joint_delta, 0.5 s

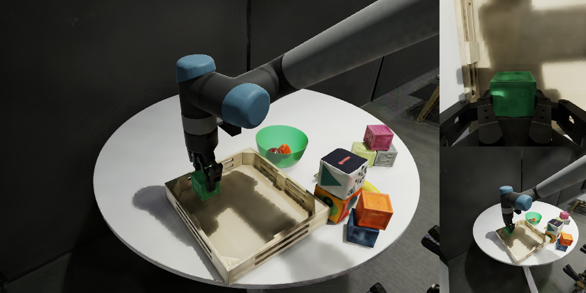R joints -170 -46 81 -125 -90 103, 684 258 77, 0 0 -100, -100 5 0, 45. Camera 208 521 555, 69 -45 -57, -57 -82 -5

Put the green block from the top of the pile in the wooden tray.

R500520505476500500460
